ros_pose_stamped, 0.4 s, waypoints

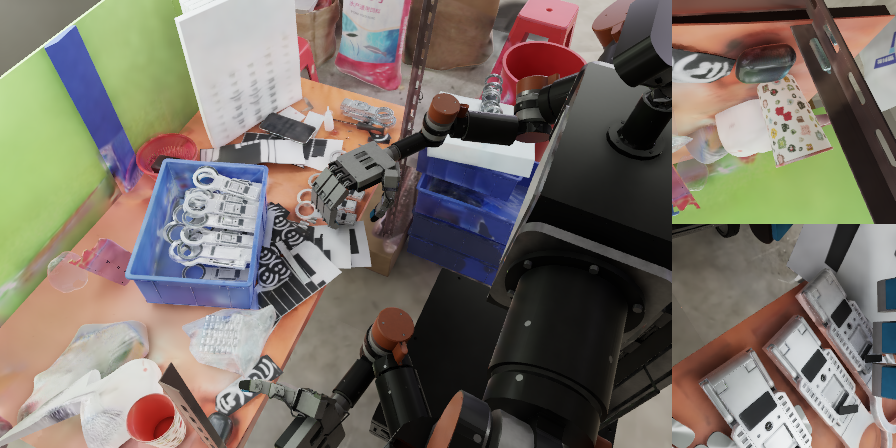R 439 -93 26, -4 15 -99, -89 -45 -3, 73, tips -100 -53 143, -122 -145 145, -93 -158 142, -65 -174 139. L 386 485 148, 94 2 -33, -13 95 -30, 144, tips -105 35 147, -157 204 127, -127 222 126, -95 234 127. Camera 128 617 1039, 28 -53 -80, -88 -47 0
right_pose: {position: {x: 0.4392, y: -0.0931, z: 0.0262}, orientation: {x: -0.849, y: 0.523, z: 0.055, w: 0.053}}
right_gripper: {position: 0.0730}
right_thumb: {thumb_x: -0.0996, thumb_y: -0.0534, thumb_z: 0.1429}
right_index: {index_x: -0.1224, index_y: -0.1449, index_z: 0.1447}
right_middle: {middle_x: -0.0927, middle_y: -0.1579, middle_z: 0.1417}
right_ring: {ring_x: -0.0654, ring_y: -0.1744, ring_z: 0.1386}
left_pose: {position: {x: 0.3858, y: 0.4853, z: 0.1481}, orientation: {x: -0.141, y: 0.804, z: -0.086, w: 0.571}}
left_gripper: {position: 0.1445}
left_thumb: {thumb_x: -0.1046, thumb_y: 0.0353, thumb_z: 0.1471}
left_index: {index_x: -0.1568, index_y: 0.2045, index_z: 0.1272}
left_middle: {middle_x: -0.1270, middle_y: 0.2218, middle_z: 0.1263}
left_ring: {ring_x: -0.0945, ring_y: 0.2344, ring_z: 0.1267}

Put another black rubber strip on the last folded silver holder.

right_pose: {position: {x: 0.4365, y: -0.0973, z: 0.0258}, orientation: {x: -0.849, y: 0.524, z: 0.057, w: 0.050}}
right_gripper: {position: 0.0847}
right_thumb: {thumb_x: -0.0996, thumb_y: -0.0529, thumb_z: 0.1431}
right_index: {index_x: -0.1257, index_y: -0.1494, index_z: 0.1449}
right_middle: {middle_x: -0.0958, middle_y: -0.1627, middle_z: 0.1421}
right_ring: {ring_x: -0.0687, ring_y: -0.1799, ring_z: 0.1391}
left_thumb: {thumb_x: -0.1045, thumb_y: 0.0355, thumb_z: 0.1471}
left_index: {index_x: -0.1571, index_y: 0.2049, index_z: 0.1269}
